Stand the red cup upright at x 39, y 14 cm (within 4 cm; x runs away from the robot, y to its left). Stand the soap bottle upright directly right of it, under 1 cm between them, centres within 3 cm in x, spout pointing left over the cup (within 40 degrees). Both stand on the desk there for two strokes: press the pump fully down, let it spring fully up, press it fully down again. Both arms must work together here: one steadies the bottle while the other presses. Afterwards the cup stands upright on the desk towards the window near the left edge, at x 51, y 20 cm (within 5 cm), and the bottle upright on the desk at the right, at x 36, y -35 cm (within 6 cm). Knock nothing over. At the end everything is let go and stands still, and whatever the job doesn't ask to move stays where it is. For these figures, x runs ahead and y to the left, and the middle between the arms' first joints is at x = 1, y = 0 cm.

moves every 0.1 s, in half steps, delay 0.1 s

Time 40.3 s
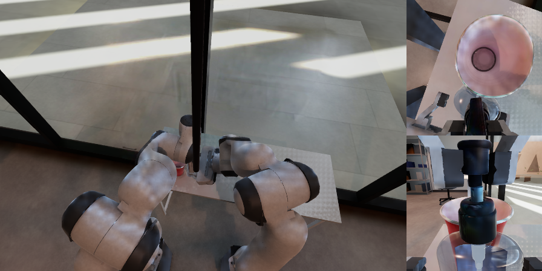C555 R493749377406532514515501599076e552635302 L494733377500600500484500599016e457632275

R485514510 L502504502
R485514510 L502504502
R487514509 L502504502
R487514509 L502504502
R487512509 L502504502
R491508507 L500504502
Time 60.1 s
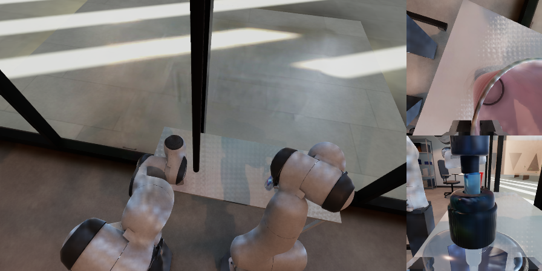C555 R595751361407534513514499599064e580641314 L479743370498599513484487598007e460636262

R498506498
R498506498
R498506498
R498506498
R498506498498502500515 L487500526
R498506498498502500515 L475498553
R498506498498502500511 L471498567
R504498500 L466502580
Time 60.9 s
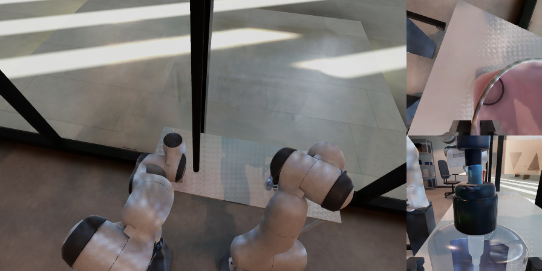C555 R595752361407534512513501599079e580642315 L477742373498599514483486598007e460635265

R508490501 L467504586
R512486503 L469504590
R540476498 L471504591
R566464495 L473504589
R582458492 L474504583
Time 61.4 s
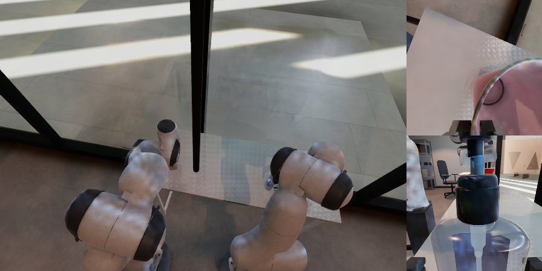C555 R598752360407534514515500599077e582642315 L469741391498599514483486598007e457632282

R591456487 L482512562496500500500
R591460485 L490518543
R569468487498494498500 L500526524
R549478489498494498500 L505528512
R527486491498492496500 L506528503
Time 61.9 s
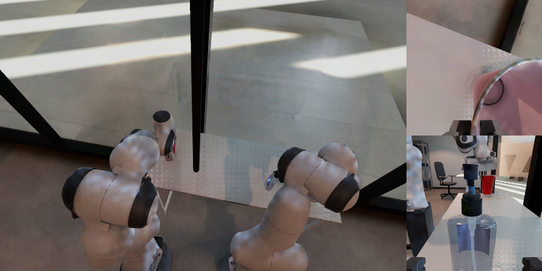C555 R611746359407533517517499598077e586644315 L466744400500599512484488598007e452631295

R513490493498492496500 L506526499
R507488493498492498500 L504516500500498504529
R505486491498494498500 L502510498502498504529
R505486491498494498500 L500504498503498506519
R505486491498494496500 L500502496503498506500
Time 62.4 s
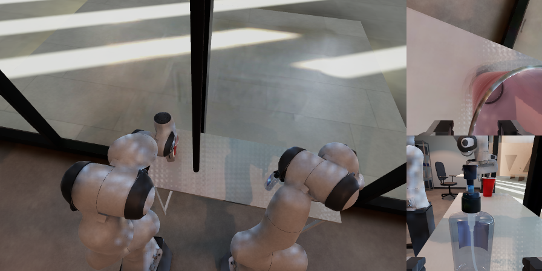C555 R613746359407533515516500599077e587645316 L467747400501599512484488598037e449631299

R506486495 L499502494501498506500
R504488498 L499502494
R500490498 L499502494
R496494498 L499502494
R494496501 L497502494
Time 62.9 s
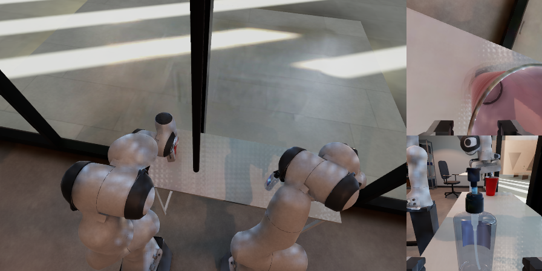C555 R614745358407535513514500599077e587645316 L467747400499599512483488598036e449631299

R494496501 L497492494
R496496500 L497482492
R498496498 L497456490
R498496498 L497436486
R498496498 L499426486
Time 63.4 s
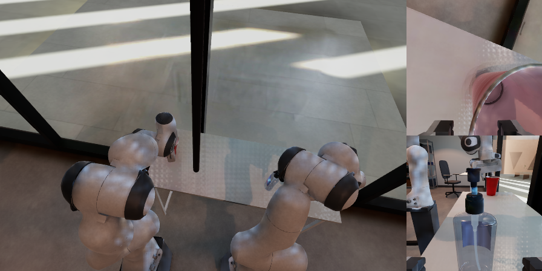C555 R614745358407535513513500599077e587644316 L467746400499599511482489598036e451631297

R498496498 L501420488
R496498498 L505426485
L507434485
L507444487
L507452487
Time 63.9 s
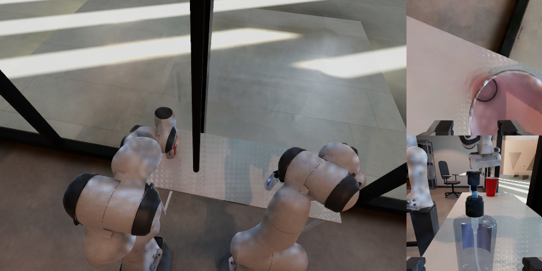C555 R613744358407534513514500599077e586644316 L466736399496599512482488598036e455631290

R502504500 L507456489500504496500
R502504502 L509462489500504496500
R502504502 L509462491502504496500
L511462489501506494500
L511460489501506494500
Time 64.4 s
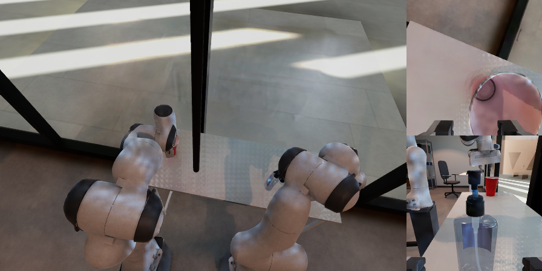C555 R613745358407535513514500599077e586644315 L466733399496599512482487598036e456631287

L511464489500504496500
L509468489
L511472491500504496500
L511476491502504496500
L511476491502504496500
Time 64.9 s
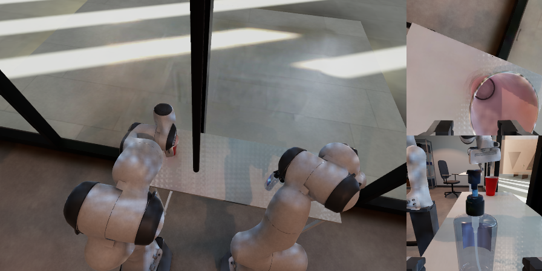C555 R614745358407535513514500599077e586644315 L466732399496599512482488598036e457631285

L511476491502504496500
L507478491
L503484494
L502492496
hold
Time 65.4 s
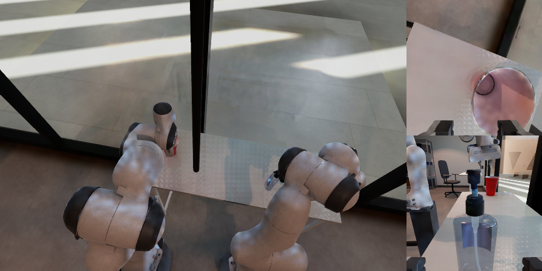C555 R613745358407535513514500599077e586644315 L467728398497599513484487598036e458631282

L498506498
L498508500
L498508500
L498508500
L500508500
L500506500
L500504502
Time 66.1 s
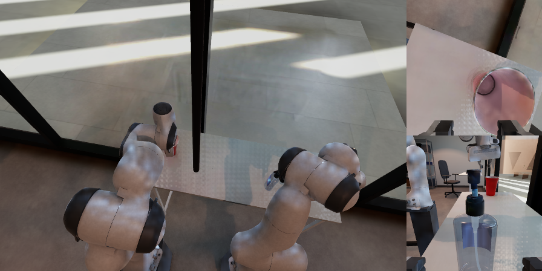C555 R613745358407535513514500599077e586644315 L467728397497599513484487598036e458631282

L500504504
L500502504
L500502504
L500502504
L500502504
L500502504
L500502504
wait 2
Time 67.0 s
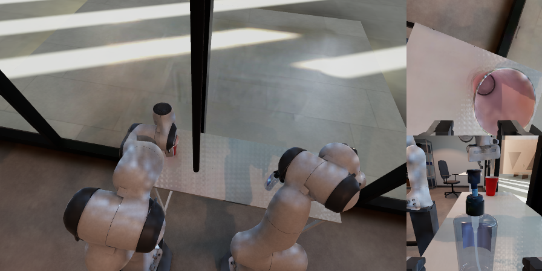C555 R613745358407535513514500599077e587644315 L467729397498599513484487598036e458631282

hold
hold
hold
hold
hold
